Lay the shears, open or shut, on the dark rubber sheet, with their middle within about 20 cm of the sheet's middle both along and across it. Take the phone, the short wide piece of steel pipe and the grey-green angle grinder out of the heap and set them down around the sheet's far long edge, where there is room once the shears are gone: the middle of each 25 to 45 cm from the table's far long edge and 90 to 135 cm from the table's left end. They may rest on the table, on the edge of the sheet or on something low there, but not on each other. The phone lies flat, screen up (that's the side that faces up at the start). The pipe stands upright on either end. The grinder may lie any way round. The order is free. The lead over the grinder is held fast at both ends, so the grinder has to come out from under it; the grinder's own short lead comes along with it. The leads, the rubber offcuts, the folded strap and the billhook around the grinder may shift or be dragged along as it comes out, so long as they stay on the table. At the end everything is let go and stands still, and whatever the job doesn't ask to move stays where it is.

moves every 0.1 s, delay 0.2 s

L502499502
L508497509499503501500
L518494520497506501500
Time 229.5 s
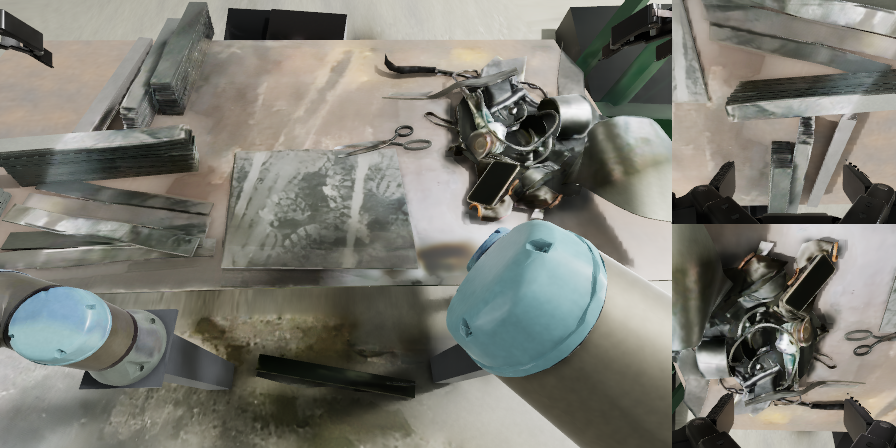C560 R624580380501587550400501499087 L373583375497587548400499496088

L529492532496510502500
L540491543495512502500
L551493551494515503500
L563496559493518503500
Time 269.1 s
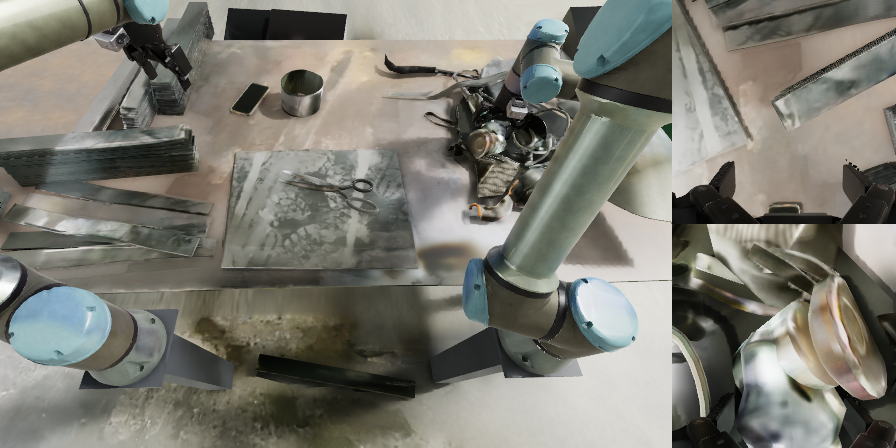C560 R622679433500600500402500519087 L405624415502600506407500537088

R500499500500500500460
R501499501500500500460
R503498501500500500460
R505496502500500500460
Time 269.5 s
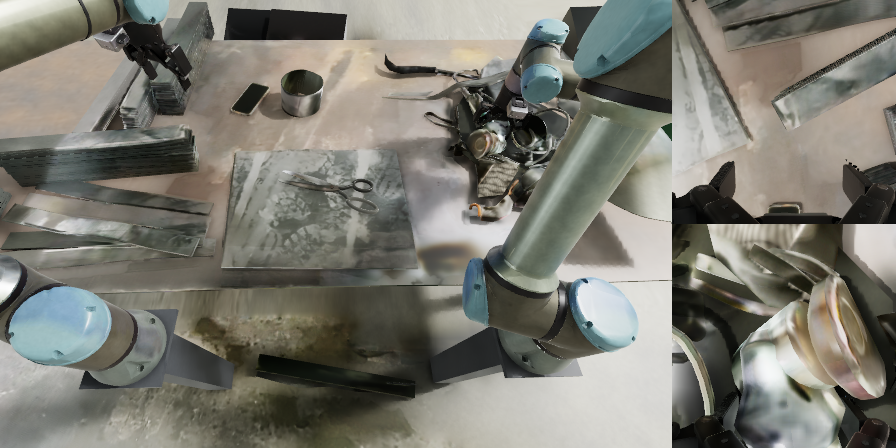C560 R622679433500600500402500519081 L405624415502600506407500537088

R505493503500500500460
R503488503
R502484502
R501483502
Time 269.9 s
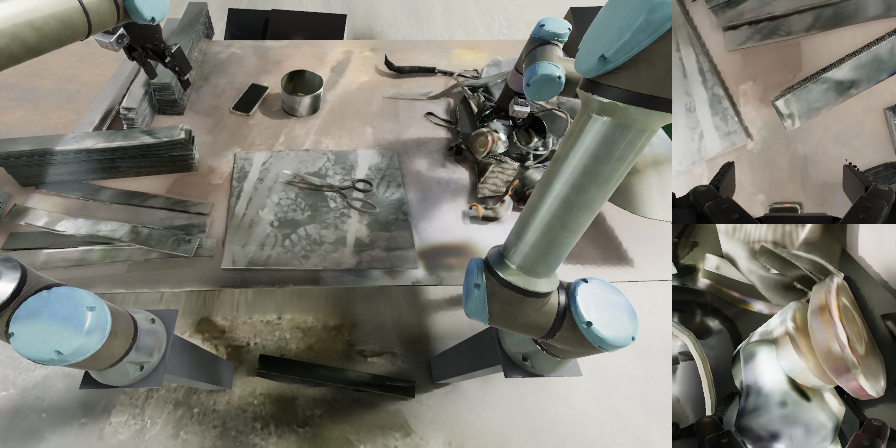C560 R623678433500600499402500519081 L405624415502600506407500537088

R501489502
R500494502
R500497501
R500498501
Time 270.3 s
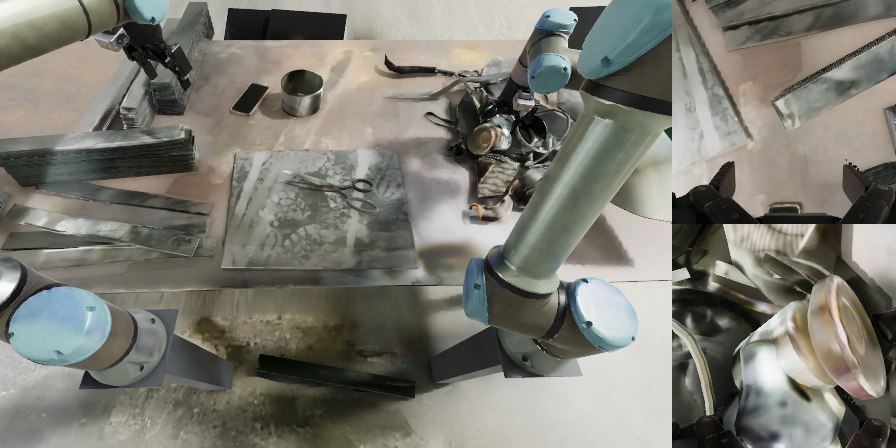C560 R624674433500600499402500519081 L405624415502600506407500537088

R500498501
R500498501
R500498501
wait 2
R498474503505500500490
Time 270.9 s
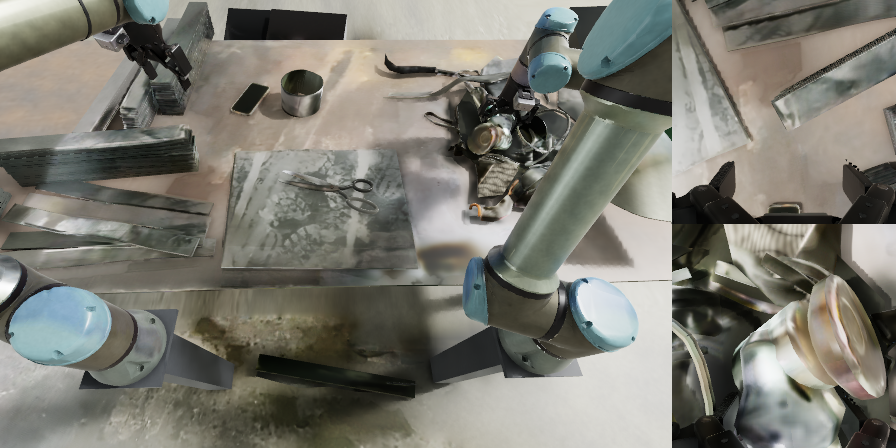C560 R624674433500600500402500519081 L405624415502600506407500537088

R493428505512500500490
R490408504515500500490
R493439501510500500490
R497482500503500500490
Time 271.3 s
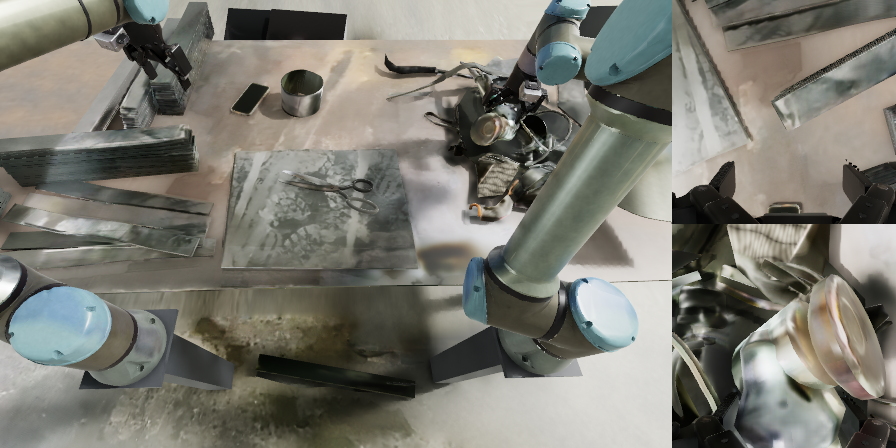C560 R622659435500600508402498519081 L405624415502600506407500537088

R499502500
hold
hold
hold
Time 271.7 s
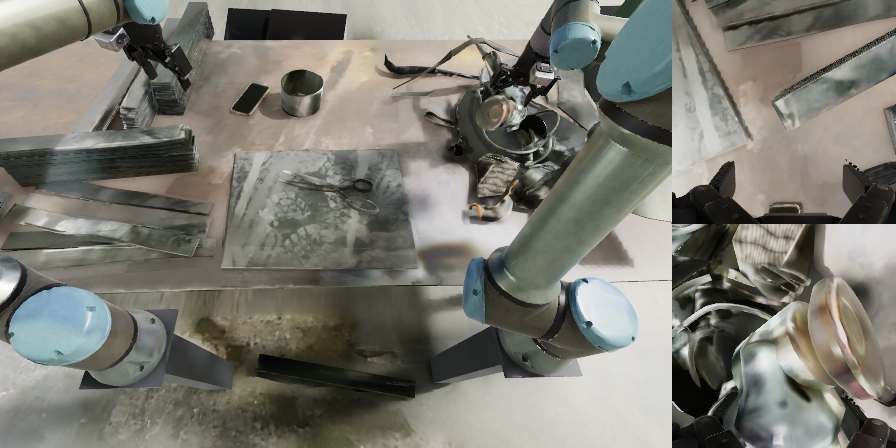C560 R621649435500599514402498519081 L405624415502600506407500537088

hold
hold
hold
hold
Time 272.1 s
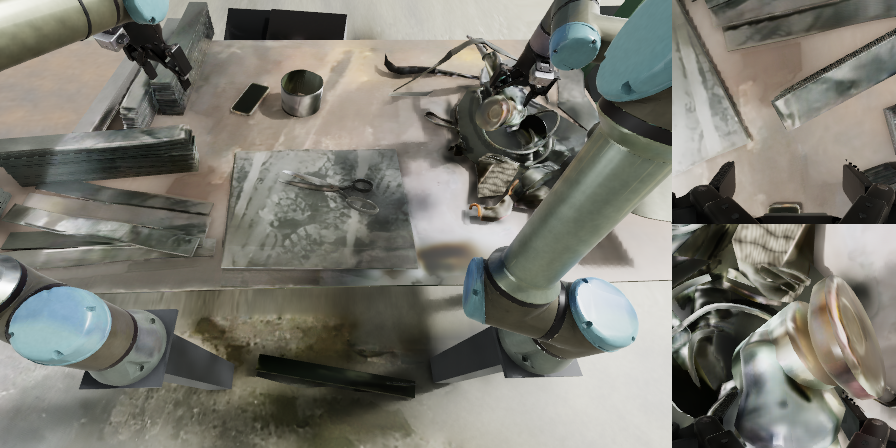C560 R621649435500599514402498519081 L405624415502600506407500537088

hold
hold
hold
hold
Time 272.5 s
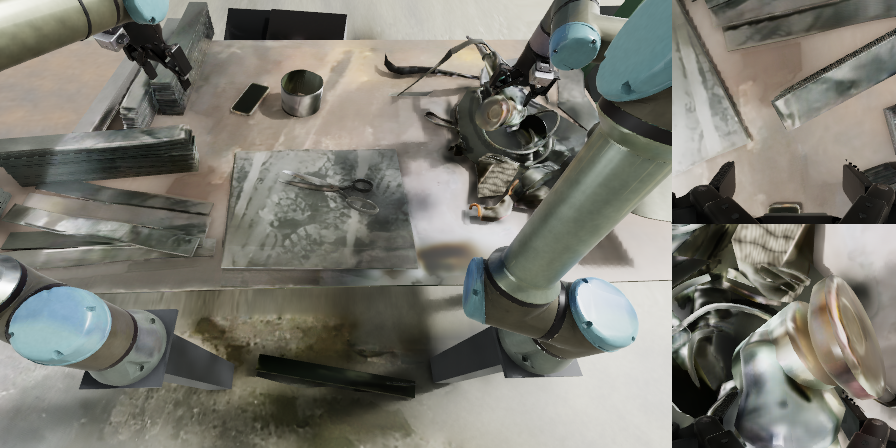C560 R621649435500599514402497519081 L405624415502600506407500537088

hold
hold
hold
hold
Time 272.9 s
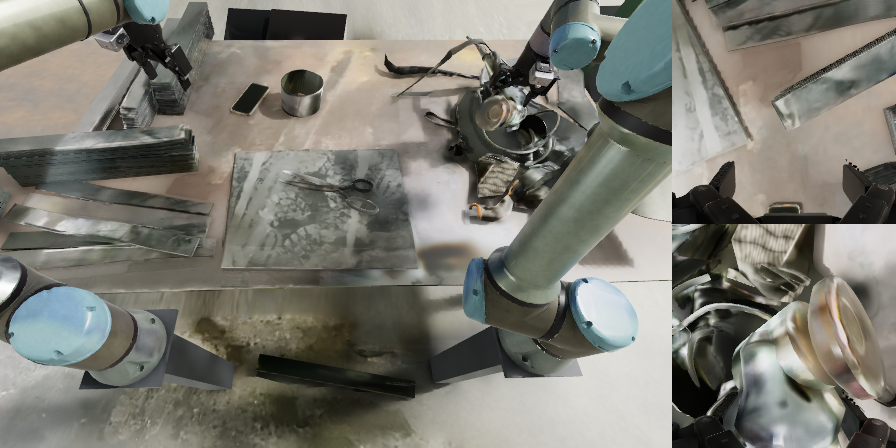C560 R621649435500599514402497519081 L405624415502600506407500537088

hold
hold
hold
hold
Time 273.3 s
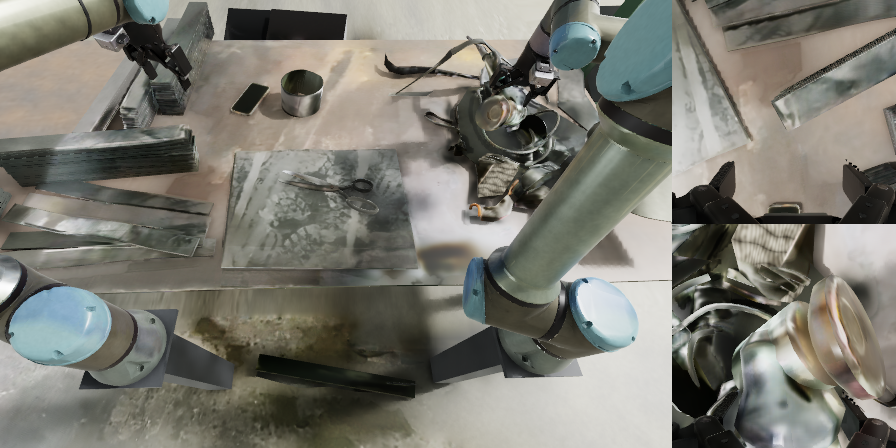C560 R621649435500599514402497519081 L405624415502600506407500537088

hold
R494500505
R478500518500499501490
R452500536499497501490
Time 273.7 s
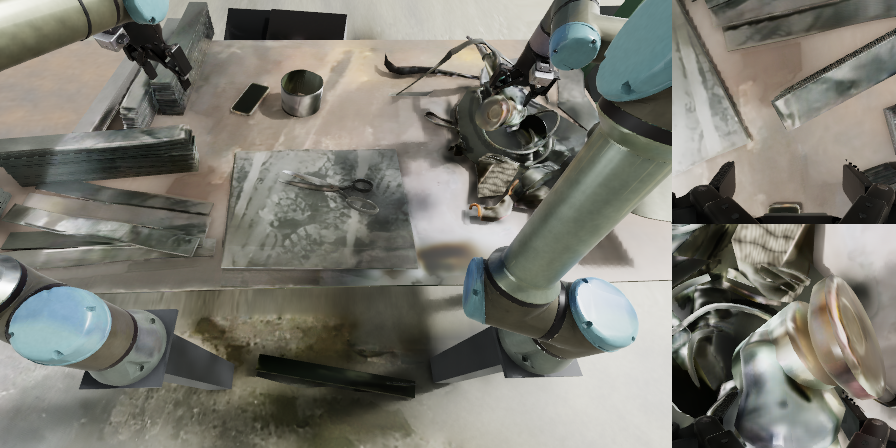C560 R621649435500599514402497519081 L405624415502600506407500537088

R425502551498496501490
R398506558497496500490
R377512556497496500490
R360517546497495500490
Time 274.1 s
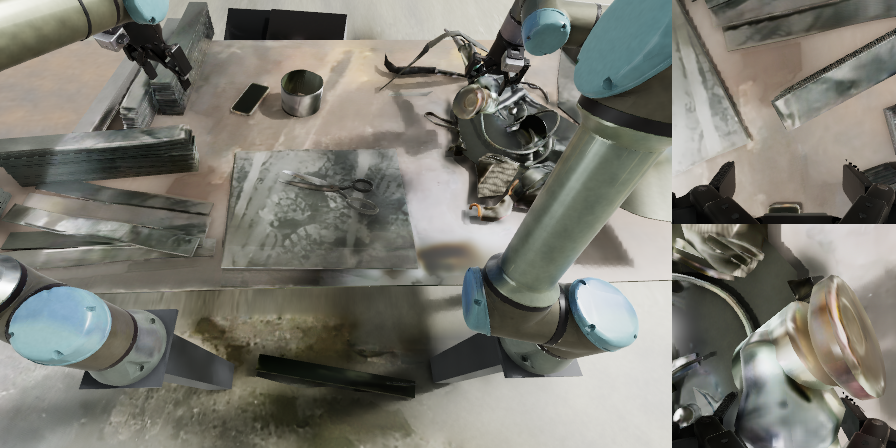C560 R602650448498599512401497516081 L405624415502600506407500537088

R354521532498494500490
R356523517498495499490
R372522504498496499490
R398519496498497499490
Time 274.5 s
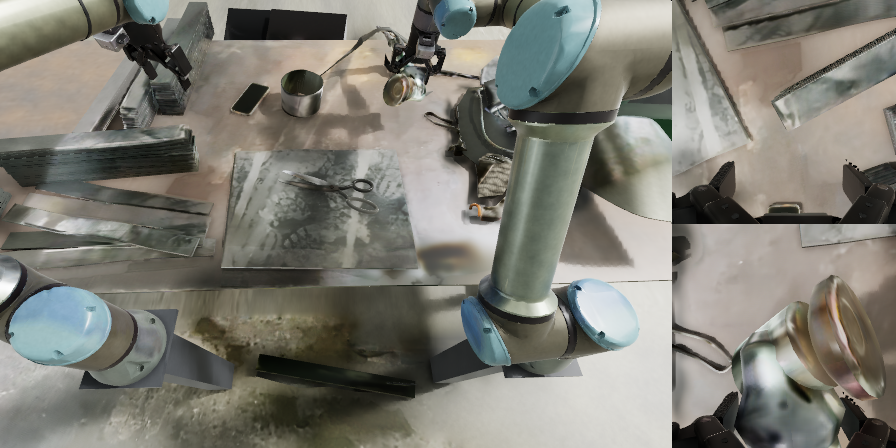C560 R552656464498600509401497510081 L405624415502600506407500537088

R437513494
R473506497
R495501499
hold
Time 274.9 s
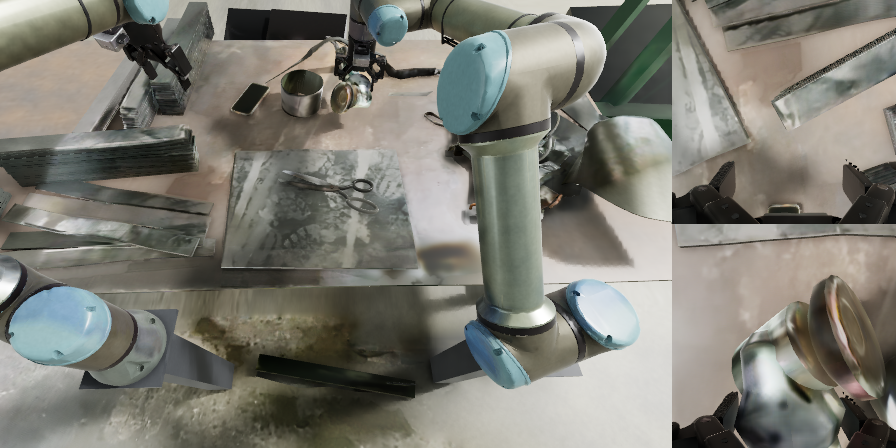C560 R518662464498600507400498506081 L405624415502600506407500537088

hold
hold
hold
hold
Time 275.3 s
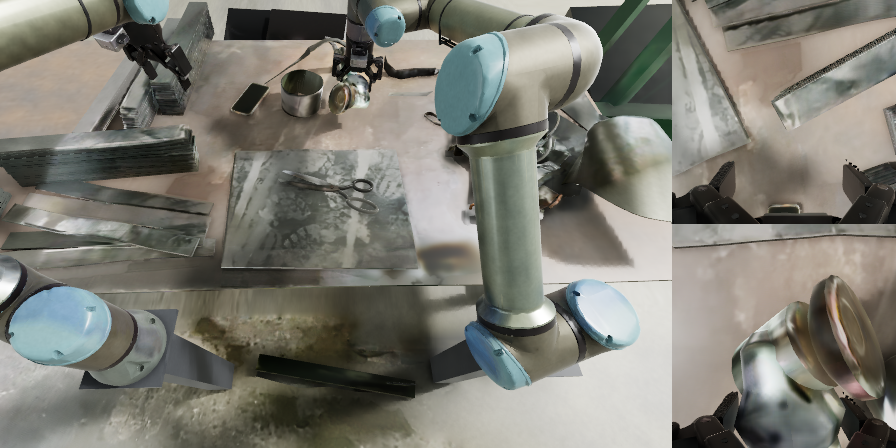C560 R517662464498600507400498506081 L405624415502600506407500537088

R500515501
R500545500
R500558500500499500490
R501541498
R500512500
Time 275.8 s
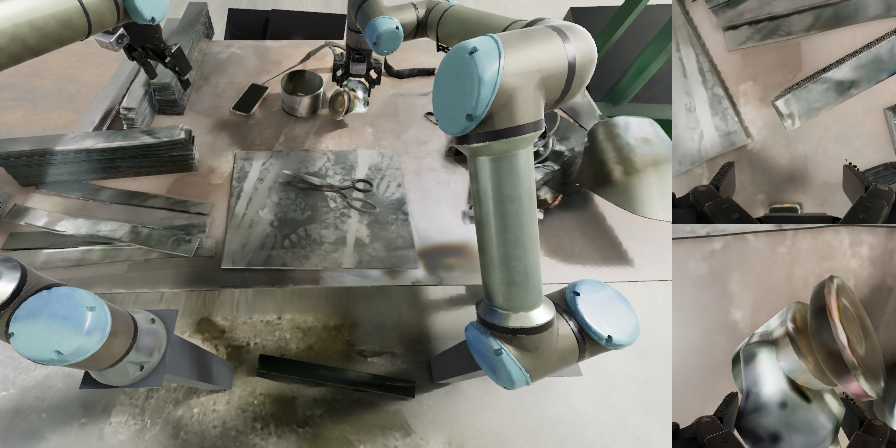C560 R517671464498600507400498506081 L405624415502600506407500537088

hold
hold
hold
R500499500500500500514
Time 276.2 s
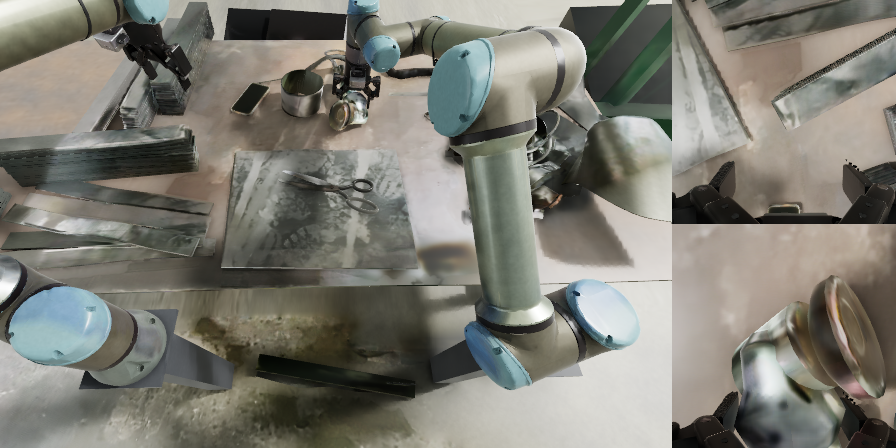C560 R517677463499600507400498505081 L405624415502600506407500537088

R500499500500500500506
R500499500500500500506
hold
R500502499
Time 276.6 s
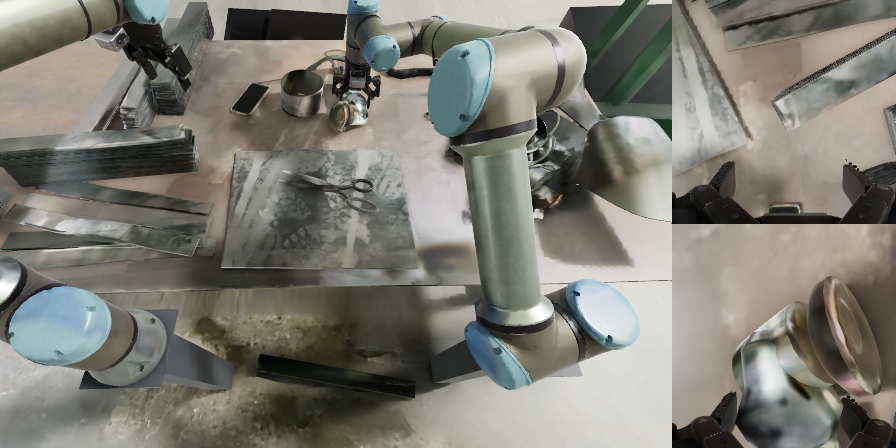C560 R517677464498600507400498505085 L405624415502600506407500537088

R500502499
R500502500
hold
hold
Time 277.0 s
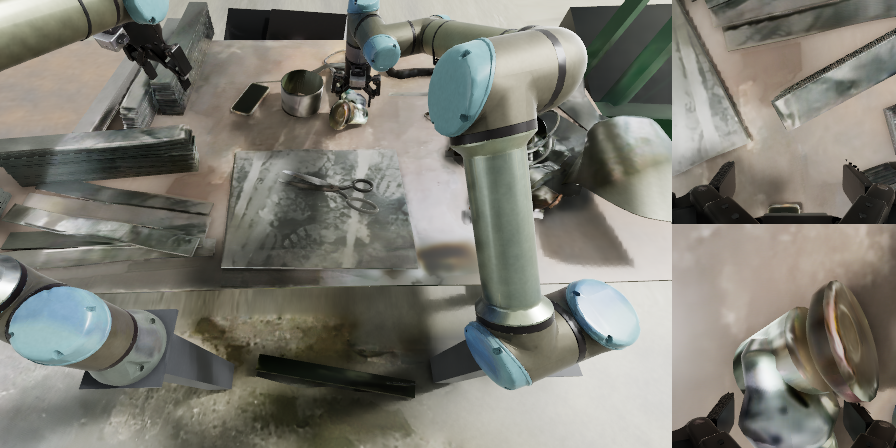C560 R517677464498600507400498505087 L405624415502600506407500537088

hold
R500481500
R500437498
R501394494
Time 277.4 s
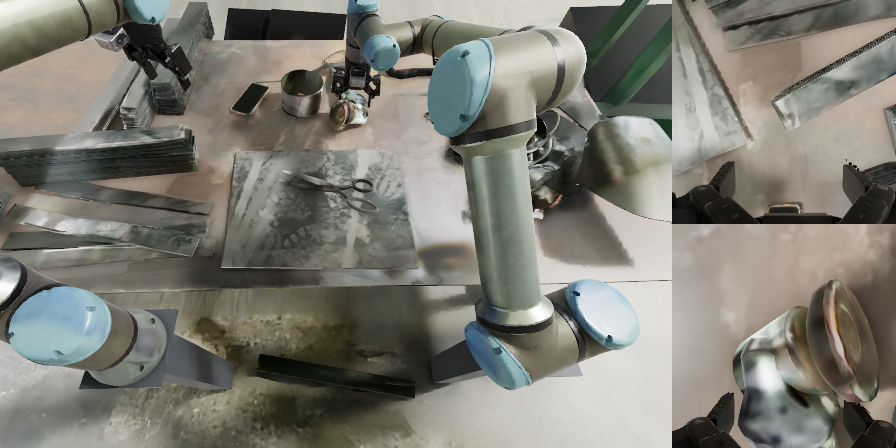C560 R517677464499600507400498505087 L405624415502600506407500537088

R502397492
R502443494
R500483498
hold
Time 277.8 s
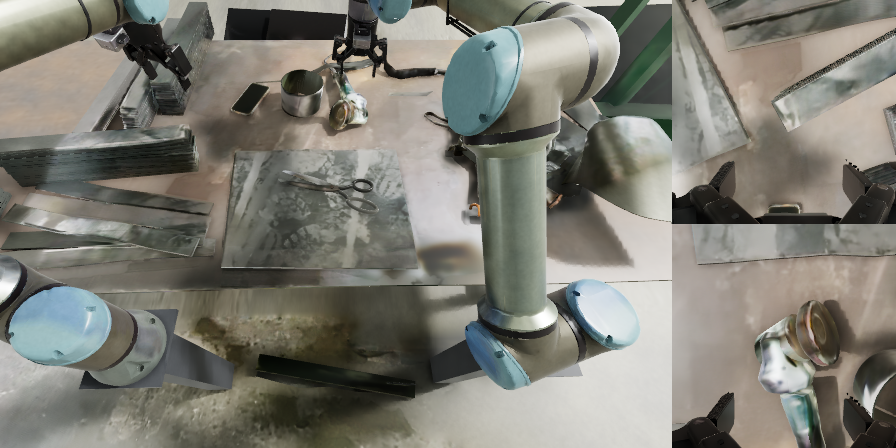C560 R518647462499600506400498505087 L405624415502600506407500537088

hold
hold
hold
hold
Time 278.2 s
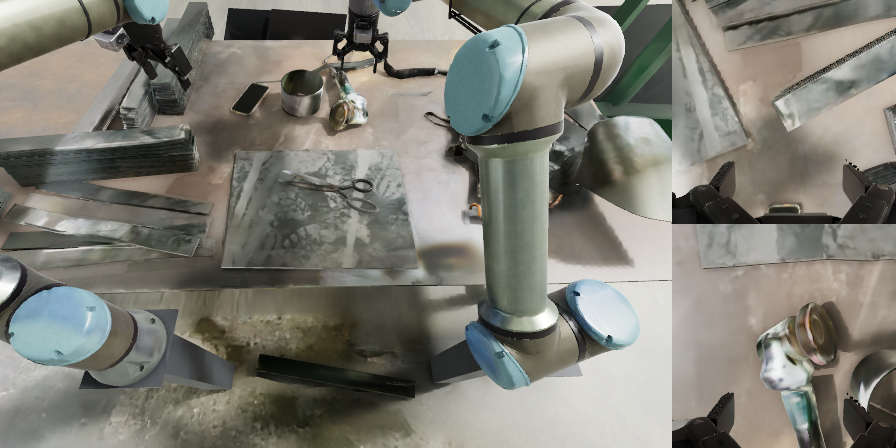C560 R518645461499600506400498505087 L405624415502600506407500537088

hold
hold
hold
hold
